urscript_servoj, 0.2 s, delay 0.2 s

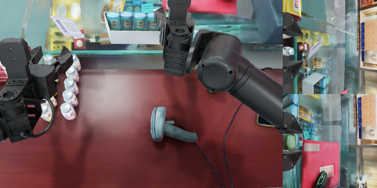R joints -61 -34 61 -97 -95 26 -66, 656 -104 212, 82 -2 -57, -2 -100 -1, 39. L joints 95 106 85 -136 107 8 63, 518 209 230, 82 0 -57, 0 -100 0, 56. Camera 149 2 868, 37 -3 -93, -1 -100 2
servoj([-1.0723, -0.5875, 1.0696, -1.7000, -1.6576, 0.4617, -1.1549]) # right
rq_move(162) # right
servoj([1.6566, 1.8467, 1.4895, -2.3663, 1.8754, 0.1419, 1.1005]) # left
rq_move(123) # left

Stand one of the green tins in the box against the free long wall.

servoj([-1.0383, -0.5967, 1.0846, -1.7011, -1.6280, 0.4357, -1.1354]) # right
rq_move(187) # right
rq_move(122) # left
